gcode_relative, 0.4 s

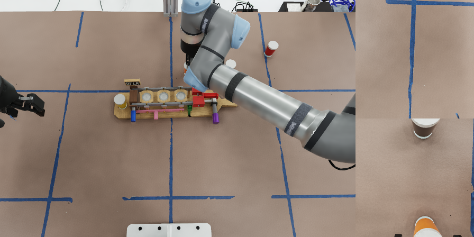R 674 -76 55, -1 0 -100, -100 0 1, 66. L 437 417 170, 0 -1 -100, -2 100 -1, 72. Camera 173 -11 813, 35 -2 -94, -2 -100 2

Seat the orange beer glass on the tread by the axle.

T1 G91 G1 X0.0 Y-0.1 Z0.5 A0.0 B0.0 C0.0 S66.4
T2 G91 G1 X0.0 Y0.0 Z0.0 A0.0 B0.0 C0.0 S71.6
